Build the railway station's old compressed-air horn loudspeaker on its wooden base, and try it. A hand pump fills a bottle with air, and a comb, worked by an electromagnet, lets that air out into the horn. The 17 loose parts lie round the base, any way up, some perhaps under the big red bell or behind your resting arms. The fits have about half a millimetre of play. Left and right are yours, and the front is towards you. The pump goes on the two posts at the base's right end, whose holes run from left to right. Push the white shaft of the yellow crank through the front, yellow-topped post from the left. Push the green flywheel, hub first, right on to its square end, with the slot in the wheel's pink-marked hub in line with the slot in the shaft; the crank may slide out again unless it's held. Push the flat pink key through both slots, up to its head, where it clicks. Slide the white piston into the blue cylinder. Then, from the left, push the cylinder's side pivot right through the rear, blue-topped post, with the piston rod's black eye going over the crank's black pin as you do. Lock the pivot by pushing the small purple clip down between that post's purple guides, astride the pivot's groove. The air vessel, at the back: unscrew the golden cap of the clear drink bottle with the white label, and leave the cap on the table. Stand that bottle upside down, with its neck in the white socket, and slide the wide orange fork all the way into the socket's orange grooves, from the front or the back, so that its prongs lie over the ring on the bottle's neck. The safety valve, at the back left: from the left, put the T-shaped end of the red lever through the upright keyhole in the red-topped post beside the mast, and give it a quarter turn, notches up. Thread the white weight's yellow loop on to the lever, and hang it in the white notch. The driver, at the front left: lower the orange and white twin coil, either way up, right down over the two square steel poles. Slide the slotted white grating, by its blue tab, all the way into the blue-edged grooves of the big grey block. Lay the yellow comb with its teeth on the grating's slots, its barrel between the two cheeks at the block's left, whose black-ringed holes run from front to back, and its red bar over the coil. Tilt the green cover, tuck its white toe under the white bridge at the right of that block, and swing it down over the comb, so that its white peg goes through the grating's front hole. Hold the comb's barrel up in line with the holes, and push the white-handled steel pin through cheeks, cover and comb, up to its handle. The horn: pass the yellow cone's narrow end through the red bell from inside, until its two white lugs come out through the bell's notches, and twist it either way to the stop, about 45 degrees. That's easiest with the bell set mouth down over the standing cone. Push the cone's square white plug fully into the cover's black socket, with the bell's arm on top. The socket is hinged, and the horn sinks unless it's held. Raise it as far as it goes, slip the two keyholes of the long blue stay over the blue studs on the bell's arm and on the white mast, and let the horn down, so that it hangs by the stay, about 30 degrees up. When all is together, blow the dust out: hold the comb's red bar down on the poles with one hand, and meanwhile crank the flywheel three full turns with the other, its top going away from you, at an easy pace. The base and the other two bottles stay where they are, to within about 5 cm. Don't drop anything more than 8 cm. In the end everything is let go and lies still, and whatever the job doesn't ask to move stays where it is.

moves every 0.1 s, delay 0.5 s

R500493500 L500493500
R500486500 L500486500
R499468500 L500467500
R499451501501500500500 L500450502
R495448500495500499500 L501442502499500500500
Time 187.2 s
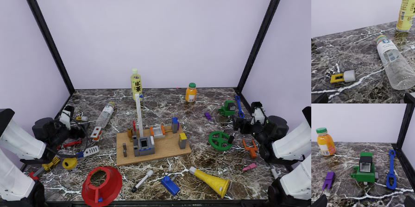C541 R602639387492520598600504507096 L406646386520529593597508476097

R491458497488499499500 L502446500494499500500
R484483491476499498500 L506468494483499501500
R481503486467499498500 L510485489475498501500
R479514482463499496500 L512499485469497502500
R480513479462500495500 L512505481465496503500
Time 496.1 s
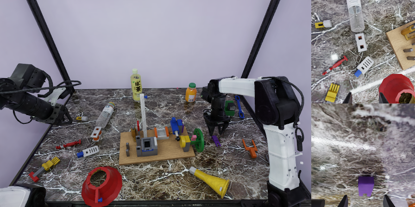C541 R570658372506595470599499517043 L417612353521588542595491471034

R500509500
R500508500
R500507500
R501506499
R500504500
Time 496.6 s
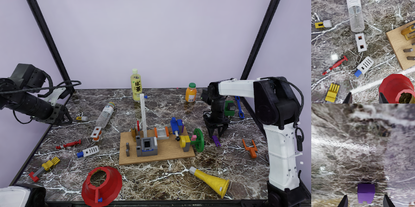C541 R571661371506596471599499517043 L417612353521588542595491471034

R500504500
R500504499
R500504499
R500503499
R500500501
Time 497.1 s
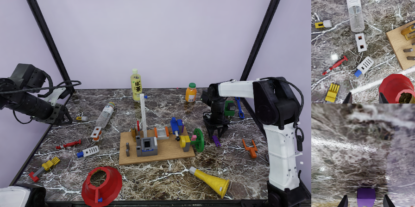C541 R571662371505596472599499517043 L417612353521588542595491471034

hold
hold
hold
hold
hold
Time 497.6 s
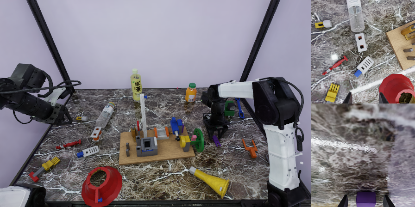C541 R571663371505596471599499517043 L417612353521588542595491471034

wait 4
R500499501501500500467
R500499501501500500467
R500499500500500500477
R500500498499500500489
R500499498499500500489
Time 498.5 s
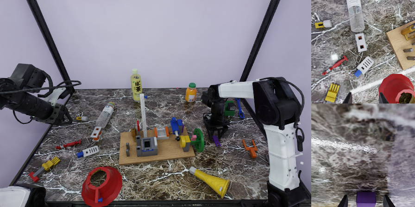C541 R571663371505596472599499516043 L417612353521588542595491471034

R500500498499500500489
R500500498
R500500498
R500499498
R500499498
R500499498
R500500498
R500500498
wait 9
R500496500 L507503501502502500500
R500492500 L515505501504503501500
R499482500501500501490 L529510501508505503500
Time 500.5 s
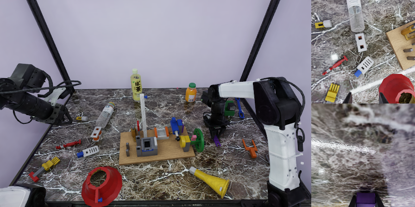C541 R571663371506596473599499517022 L417612353521588542595491471034

R498472502 L538514501510505504500
R497465504503499502490 L538514503512503504500
R495457507506497504490 L536511508514500503500
R494453506507496506490 L536511511515499503500
R493451505508494507490 L538511511516499503500
R494462504507495506490 L527507511513497502500
R492462505508493508490 L527508512513497503500
R491461504508492509490 L529509512514498503500
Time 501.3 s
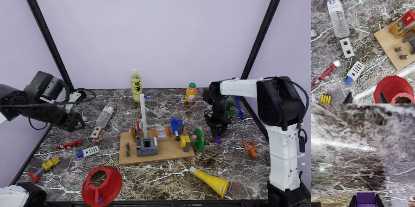C541 R571658370506596473599499516022 L430616352524586545591497459034

R489454506510490510490 L536512510515500504500
R490460507510492509490 L529511507512500503500
R490459506510491509490 L528508510513499502500
R490460505510491510490 L530507511514499502500
R488456507511490511490 L537510509515501503500
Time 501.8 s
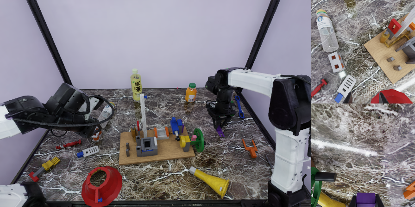C541 R570643371500598480598504520022 L444620353523580555588507453034

R490464507510492509490 L530510506512500502500
R489468507510491510490 L529509507513500502500
R488474506510490511490 L530506508514500501500
R486475508511488512490 L538509508516502503500
R487479509511490511490 L530508505513502503500
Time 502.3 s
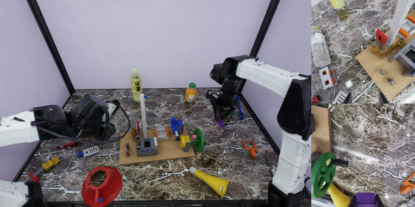C541 R567629372491599489595511528022 L458624354524574563584517449034

R486482512512490512490 L530505506514502503500
R485487514513489513490 L532501508515502502500
R483491515514488514490 L540503507517504503500
R486495515512490512490 L533501506514503502500
R486495516513490513490 L535496507515503500500
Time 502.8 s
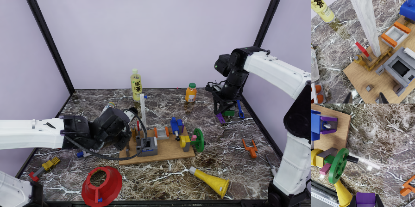C541 R564620371482598495591519537022 L472631354525567570580527446034

R484495518514490514490 L538491508516503499500
R483495518515488515490 L546494508518504500500
R485494518514490513490 L537496504514504501500
R484492519515489514490 L535497504514504501500
R483493519516489515490 L536494506515503501500
